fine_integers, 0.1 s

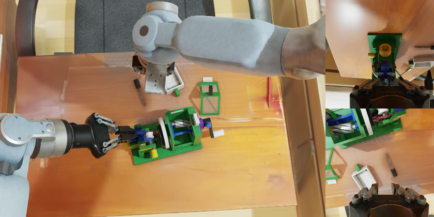R 525 4 74, 18 8 -98, 11 99 10, 29. L 365 43 114, 16 -78 -61, 98 20 0, 8. Camera 102 -2 1099, 31 -2 -95, -5 -100 0
52482,448,7413,1779,29553,1289,2950,36518,4273,11395,14758,18052,-7317,787

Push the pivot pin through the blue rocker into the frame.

51585,1836,6809,137,29368,1127,2868,36518,4274,11396,14747,18065,-7324,0
